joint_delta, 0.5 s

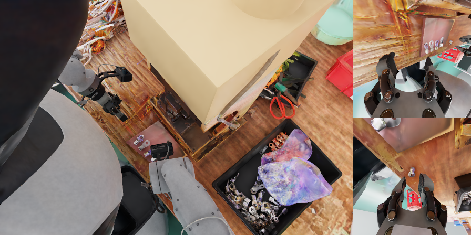R joints -42 -46 -2 -119 -47 23 78, 189 -125 45, 0 0 -100, 86 -50 0, 33. L joints 30 -18 20 -122 -17 19 -9, 212 177 77, 17 -47 -87, -7 -88 47, 70. Camera 145 -192 954, 22 24 -95, 75 -67 0

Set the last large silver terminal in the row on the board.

R486482488544516567457491 L500500500500500500500501
